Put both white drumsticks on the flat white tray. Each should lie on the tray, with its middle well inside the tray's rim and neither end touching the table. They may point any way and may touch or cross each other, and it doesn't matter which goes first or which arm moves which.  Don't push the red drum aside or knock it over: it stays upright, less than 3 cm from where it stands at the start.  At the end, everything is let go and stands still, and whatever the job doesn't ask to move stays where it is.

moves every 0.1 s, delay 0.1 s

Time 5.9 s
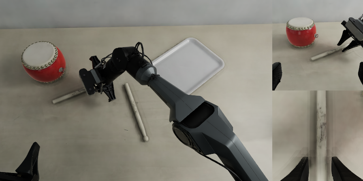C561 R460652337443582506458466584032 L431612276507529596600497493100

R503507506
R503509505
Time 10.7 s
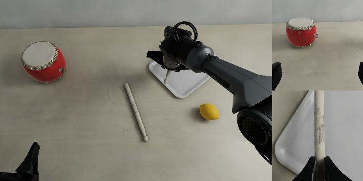C561 R535640351515590541591504459013 L431612276507529596600497493100

R531516517508525503490
R523522514505518502490
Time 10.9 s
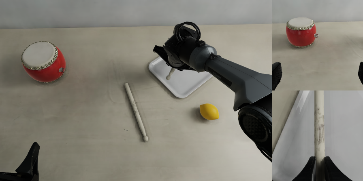C561 R540642354519589542583508445013 L431612276507529596600497493100

R516524512503512501490
R509519508501506500490
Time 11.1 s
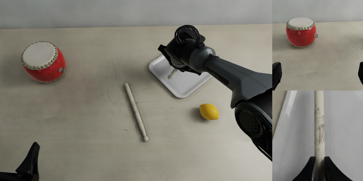C561 R543647355522588541578509438013 L431612276507529596600497493100

R505512507
R503504506
